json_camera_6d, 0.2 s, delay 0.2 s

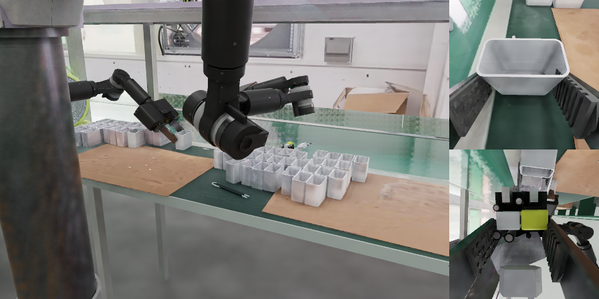R -44 -136 1101, -85 16 50, -41 39 -82, 42. L -150 -44 1172, 69 71 -11, -43 29 -86, 55. Camera 366, 0 -95 -32
{"right": {"position": [-0.044, -0.136, 1.101], "rotation": [0.331, 0.906, 0.265, -0.412, 0.391, -0.823], "gripper": 0.042}, "left": {"position": [-0.150, -0.044, 1.172], "rotation": [0.580, -0.640, -0.503, -0.427, 0.287, -0.858], "gripper": 0.055}}

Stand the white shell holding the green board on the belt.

{"right": {"position": [-0.085, -0.143, 1.112], "rotation": [0.244, 0.947, 0.208, -0.425, 0.297, -0.855], "gripper": 0.028}, "left": {"position": [-0.149, -0.075, 1.157], "rotation": [0.581, -0.639, -0.503, -0.427, 0.287, -0.858], "gripper": 0.045}}
